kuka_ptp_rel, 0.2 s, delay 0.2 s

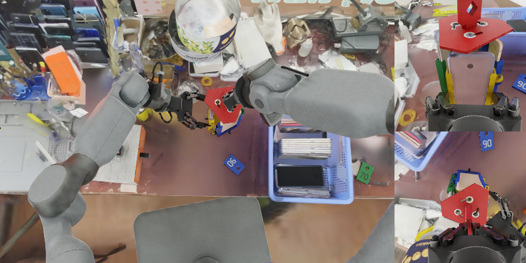R joints 73 63 -128 109 -38 22 -14, 508 -133 237, 33 16 -93, -47 88 -1, 10. L joints 3 -75 50 -44 -29 -7 62, 516 -93 70, -18 -79 -59, -98 22 0, 79. Camera 177 11 1228, 24 -4 -97, -18 -98 0

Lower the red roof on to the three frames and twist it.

R: PTP_REL {A1 -0.43, A2 0.04, A3 -0.04, A4 -0.02, A5 -0.12, A6 -0.37, A7 -0.05}
R: GRIP(0.0)
L: GRIP(37.7)
